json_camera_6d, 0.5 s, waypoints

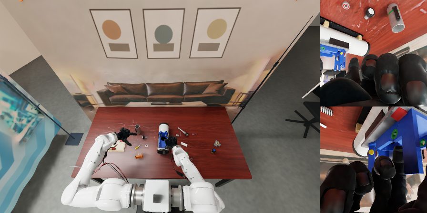R 50 341 1168, -51 55 66, -8 73 -67, 28, tips -53 -135 167, -26 -168 162, -30 -151 102, -14 -149 95, -3 -130 70. L -250 279 1118, 41 69 59, 38 -72 58, 74, tips -60 111 204, -35 197 198, -1 133 118, 2 131 100, 14 126 83. Camera 1282, -2 -63 -77
{"right": {"position": [0.050, 0.341, 1.168], "rotation": [0.855, 0.398, 0.333, -0.079, 0.735, -0.674], "gripper": 0.028, "thumb": [-0.053, -0.135, 0.167], "index": [-0.026, -0.168, 0.162], "middle": [-0.030, -0.151, 0.102], "ring": [-0.014, -0.149, 0.095], "little": [-0.003, -0.130, 0.070]}, "left": {"position": [-0.250, 0.279, 1.118], "rotation": [-0.830, 0.013, 0.558, 0.377, -0.722, 0.579], "gripper": 0.074, "thumb": [-0.060, 0.111, 0.204], "index": [-0.035, 0.197, 0.198], "middle": [-0.001, 0.133, 0.118], "ring": [0.002, 0.131, 0.100], "little": [0.014, 0.126, 0.083]}}

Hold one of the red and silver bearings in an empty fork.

{"right": {"position": [0.073, 0.324, 1.143], "rotation": [0.859, 0.396, 0.325, -0.090, 0.741, -0.665], "gripper": 0.038, "thumb": [-0.056, -0.133, 0.168], "index": [-0.028, -0.172, 0.163], "middle": [-0.030, -0.151, 0.102], "ring": [-0.014, -0.149, 0.095], "little": [-0.003, -0.130, 0.070]}, "left": {"position": [-0.250, 0.279, 1.118], "rotation": [-0.830, 0.014, 0.557, 0.376, -0.723, 0.579], "gripper": 0.075, "thumb": [-0.060, 0.110, 0.204], "index": [-0.035, 0.197, 0.198], "middle": [-0.001, 0.133, 0.118], "ring": [0.002, 0.131, 0.100], "little": [0.014, 0.126, 0.083]}}
